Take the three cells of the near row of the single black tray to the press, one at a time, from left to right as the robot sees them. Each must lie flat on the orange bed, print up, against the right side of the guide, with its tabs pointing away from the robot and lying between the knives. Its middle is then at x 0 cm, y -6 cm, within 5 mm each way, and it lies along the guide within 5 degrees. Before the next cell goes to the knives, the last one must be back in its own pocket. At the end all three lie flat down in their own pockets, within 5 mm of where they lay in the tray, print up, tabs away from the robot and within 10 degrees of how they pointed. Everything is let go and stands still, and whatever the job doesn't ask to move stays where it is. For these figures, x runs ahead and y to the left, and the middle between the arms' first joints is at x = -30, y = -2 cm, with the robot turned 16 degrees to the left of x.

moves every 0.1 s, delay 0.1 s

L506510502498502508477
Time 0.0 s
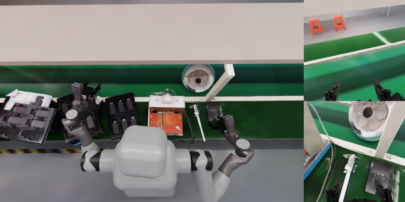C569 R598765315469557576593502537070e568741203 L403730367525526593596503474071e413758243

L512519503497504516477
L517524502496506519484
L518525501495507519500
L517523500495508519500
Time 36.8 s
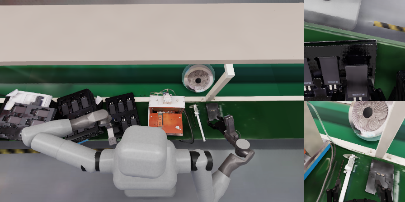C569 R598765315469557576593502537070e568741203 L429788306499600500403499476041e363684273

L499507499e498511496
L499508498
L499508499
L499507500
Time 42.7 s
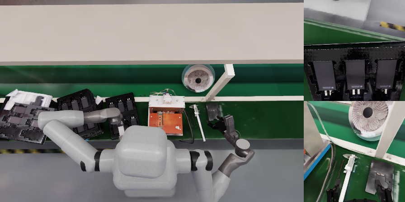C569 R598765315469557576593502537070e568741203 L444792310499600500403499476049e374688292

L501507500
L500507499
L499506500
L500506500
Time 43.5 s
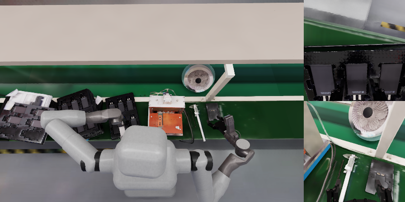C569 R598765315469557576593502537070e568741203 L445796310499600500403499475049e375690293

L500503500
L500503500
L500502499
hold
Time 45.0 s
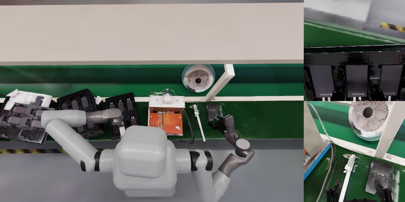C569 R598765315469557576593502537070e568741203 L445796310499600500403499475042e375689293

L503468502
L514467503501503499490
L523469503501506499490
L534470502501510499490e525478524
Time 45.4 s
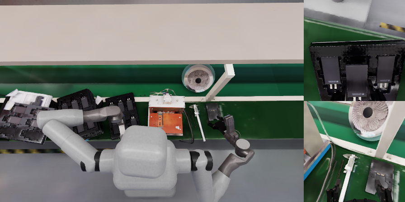C569 R598765315469557576593502537070e568741203 L448785310499600499403499476042e375685293

L540470501501511500490e533474529
L543469503502511501490
L544469504502511500490
L541475504502510499490
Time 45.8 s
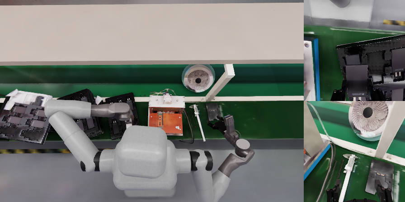C569 R598765315469557576593502537070e568741203 L463773309499600499400499490042e387677303

L537481503501509500490e538474517
L532485501501507500490e538472513
L532488505502504501490
L534491503
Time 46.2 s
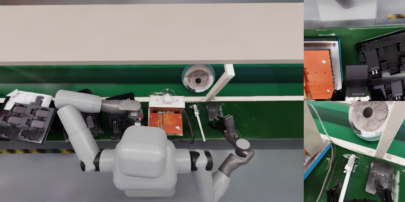C569 R598765315469557576593502537070e568741203 L477766310500600499400500501042e401669310

L535492502
L535495500e538485505
L537498500e542483504
L534498504
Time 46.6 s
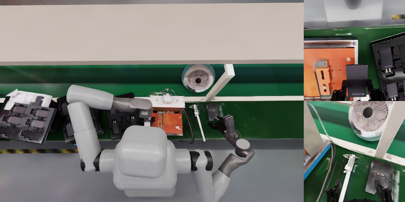C569 R598765315469557576593502537070e568741203 L491764310500600499400500501041e415666314

L534499503
L537499501
L535499500
L535499500e533499498
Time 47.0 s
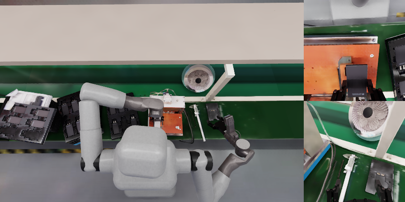C569 R598765315469557576593502537070e568741203 L505764311499600500400499502041e430665316

L533499500e531499497
L529499501
L516499501
L512503500
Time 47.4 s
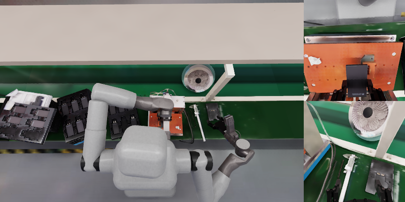C569 R598765315469557576593502537070e568741203 L517764311499600500400499501041e441666316

L512505501
L512506501
L509505501
L506503501
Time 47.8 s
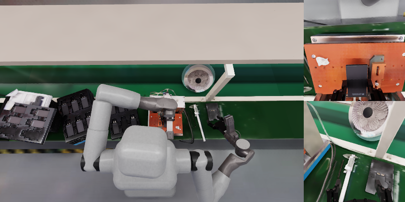C569 R598765315469557576593502537070e568741203 L521766311499600500400499501041e445668315

L504504501
L502506502
L501507501
L501507501
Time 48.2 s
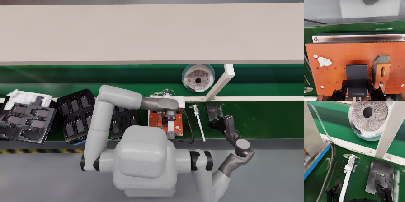C569 R598765315469557576593502537070e568741203 L523767312499600500400499502041e447670316

L501506501
L501503500
hold
hold
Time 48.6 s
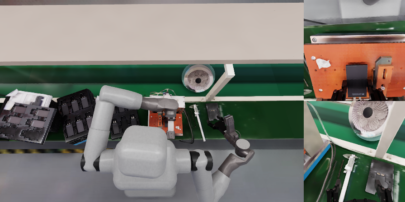C569 R598765315469557576593502537070e568741203 L523770312499600500400499502041e447673316

hold
L501500502
L501502505
L500502504
L500502505
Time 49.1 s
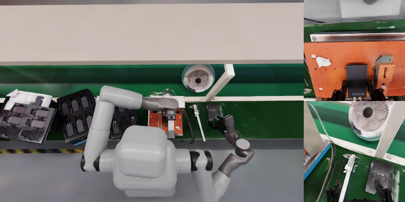C569 R598765315469557576593502537070e568741203 L523770314499600500400499502041e447673317

L500503506
L499503505
L499502504
L499501507
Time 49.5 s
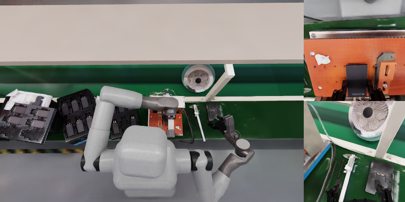C569 R598765315469557576593502537070e568741203 L523771315499600500400499502041e447674317

L499501506
L499501502
L499502500
L499502501
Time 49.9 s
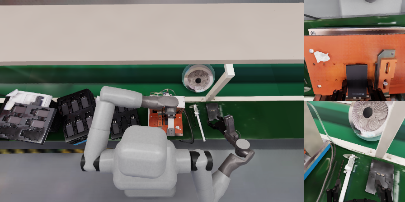C569 R598765315469557576593502537070e568741203 L523771317499600500400499502041e447675317

L499502501
L500502500
L500502500
hold
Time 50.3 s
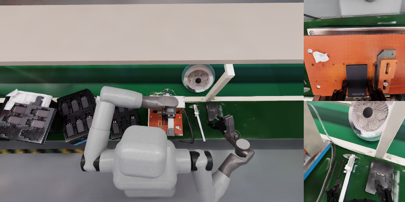C569 R598765315469557576593502537070e568741203 L523771317499600500400499502041e447675317

L500500500
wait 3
L500500500500500500514
L500500500500500500507
hold
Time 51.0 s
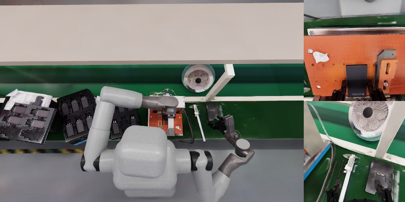C569 R598765315469557576593502537070e568741203 L523771317499600500400499501046e447675317

hold
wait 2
L500495500
L500491500
L507492500500501498460
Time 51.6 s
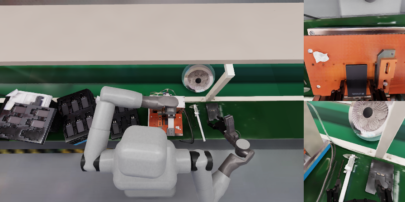C569 R598765315469557576593502537070e568741203 L523771317499600500400499501049e447676317

L512496500500501497460
L516500500500500497470
L518502496498500497489
L517504494497500496500
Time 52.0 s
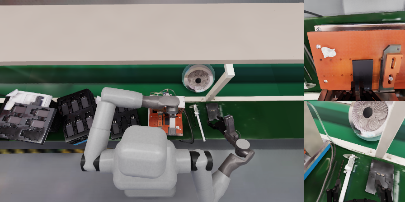C569 R598765315469557576593502537070e568741203 L527769318502600502400502503006e447681318

L515505494498499497500
L508506497e500534499
L506508492497499499500
L501506497
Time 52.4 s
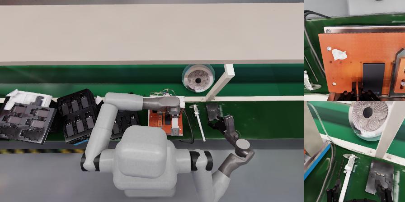C569 R598765315469557576593502537070e568741203 L532771317505600500400505502003e447694318

L498505499
L494503500
L490501500e493480503
L492500500e496475502
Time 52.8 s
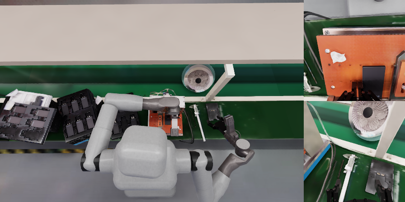C569 R598765315469557576593502537070e568741203 L531773316505600499400505502003e446694318

L492499505
L492500503
L494501501e498483500
L496500500e499480500
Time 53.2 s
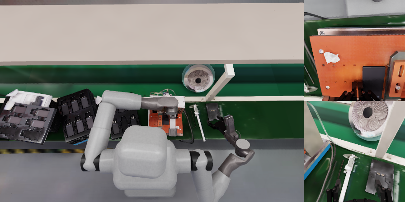C569 R598765315469557576593502537070e568741203 L528773316505600499400505502003e445688319

L494499503
L496500500
L497501500
L501501500
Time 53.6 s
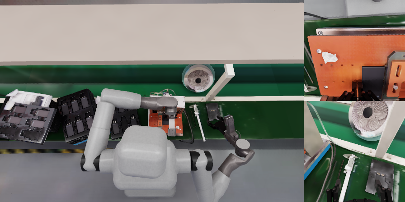C569 R598765315469557576593502537070e568741203 L527773317505600500400505502003e445684318

L504501500
L504500500e507489498
L502500499e505489498
L500499503
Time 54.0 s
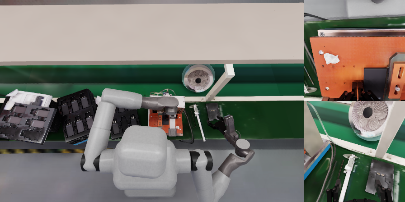C569 R598765315469557576593502537070e568741203 L528773316504600499400504501002e446683318

hold
hold
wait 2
L501500492
L500500485
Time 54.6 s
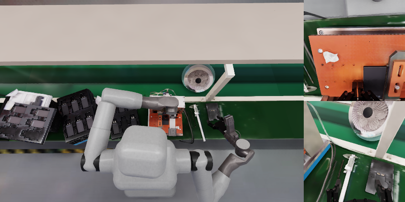C569 R598765315469557576593502537070e568741203 L528773317504600500400504501002e446682318

L500500478
L500500478
L499500482
L498500488
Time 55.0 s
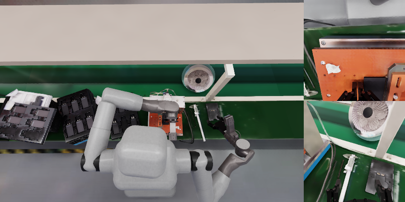C569 R598765315469557576593502537070e568741203 L528773310504600500400504501002e447681318

L496501493e498493500
L494503497e497492500
L494502500
L496501501
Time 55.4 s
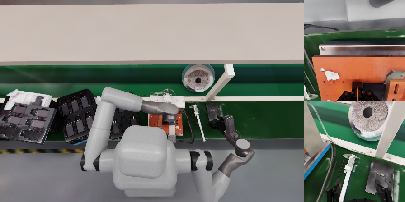C569 R598765315469557576593502537070e568741203 L527773307505600500400505502002e447680318

L497501498500505500500
L497501496500509500500
L497501494500511501500
L497501494500511501500
